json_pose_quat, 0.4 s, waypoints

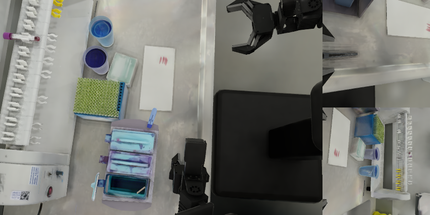R 255 -229 132, 96 13 -25, 13 -99 -1, 107. L 335 122 54, 0 -50 -87, -100 2 -1, 41. Camera 405 140 879, 1 -19 -98, -100 -6 0
{"right": {"position": [0.255, -0.229, 0.132], "rotation": [0.044, -0.791, -0.049, -0.609], "gripper": 0.107}, "left": {"position": [0.335, 0.122, 0.054], "rotation": [0.181, 0.677, -0.690, 0.183], "gripper": 0.041}}

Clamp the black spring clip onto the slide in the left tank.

{"left": {"position": [0.334, 0.153, 0.046], "rotation": [0.331, 0.623, -0.624, 0.336], "gripper": 0.042}}
